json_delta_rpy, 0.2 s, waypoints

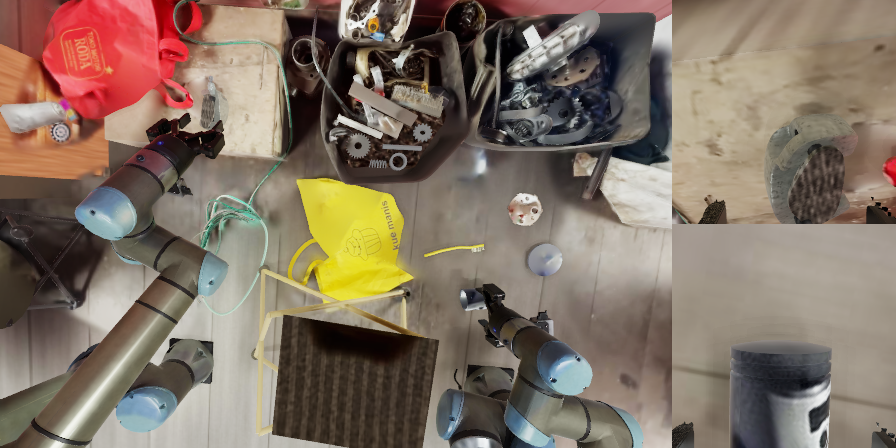R 287 -381 72, -1 1 -100, -99 -17 0, 88. L 702 349 206, 67 -12 -73, 17 98 0, 72. Camera 560 18 864, -10 3 -99, 8 -100 -3

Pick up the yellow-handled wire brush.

{"right": {"position": {"x": 1.6, "y": -0.5, "z": 12.5}, "rotation": {"roll": 0.0, "pitch": -0.1, "yaw": 0.0}}, "left": {"position": {"x": -0.1, "y": 0.0, "z": -0.1}}}
